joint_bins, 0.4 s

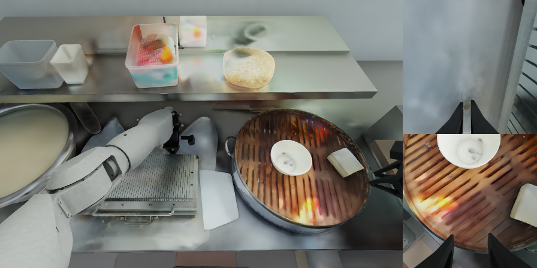R joints -24 -108 59 122 -65 -19 20, 379 -437 314, 36 36 -86, 70 -71 -1, 35. L joints 50 22 -73 -43 -18 21 76, 629 198 13, -24 3 -97, -97 -2 24, 8. Torso joints -135. Base. Camera 161 59 849, 57 0 -82, 1 -100 0

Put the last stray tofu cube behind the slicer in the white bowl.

128 128 128 128 128 128 128 101 126 140 127 97 129 144 124 19 128 128 128 128
